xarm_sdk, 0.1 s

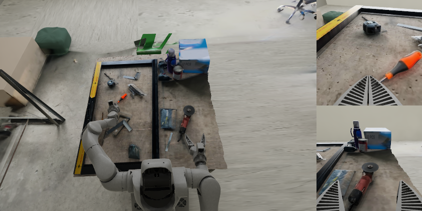R 337 -274 212, 93 -3 -37, -3 -100 0, 119. L 749 394 21, 76 19 -62, 24 -97 0, 0. Camera -116 -16 1417, 51 0 -86, -4 -100 -2
right.set_servo_cartesian([336.6, -273.8, 211.6, 179.6, -68.3, -1.6])
right.set_gripper_position(843)
left.set_servo_cartesian([748.9, 394.0, 21.2, 179.6, -52.0, 14.5])
left.set_gripper_position(0)

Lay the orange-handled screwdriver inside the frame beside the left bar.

left.set_servo_cartesian([732.2, 377.8, 20.4, 180.1, -52.0, 13.8])
